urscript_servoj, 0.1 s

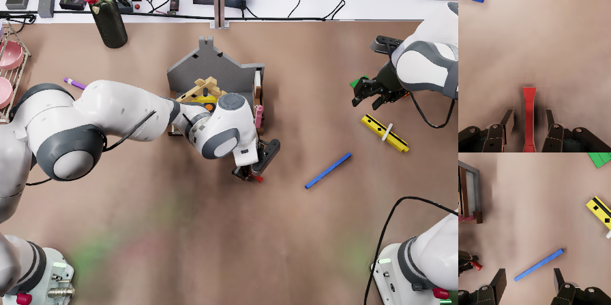R joints 38 -24 -28 -146 4 127 9, 410 -405 259, 0 25 -97, 2 -97 -25, 61. L joints -46 43 -17 -99 -4 148 74, 304 -95 16, -16 -20 -97, -79 61 0, 42. Camera -188 0 1147, 45 -2 -89, -1 -100 1
servoj([0.6673, -0.4206, -0.4861, -2.5405, 0.0699, 2.2199, 0.1578]) # right
rq_move(78) # right
servoj([-0.8083, 0.7587, -0.2989, -1.7348, -0.0772, 2.5759, 1.2851]) # left
rq_move(131) # left

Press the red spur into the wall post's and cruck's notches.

servoj([0.6670, -0.4185, -0.4853, -2.5392, 0.0680, 2.2189, 0.1574]) # right
rq_move(79) # right
servoj([-0.8083, 0.7587, -0.2989, -1.7341, -0.0772, 2.5737, 1.2851]) # left
rq_move(130) # left
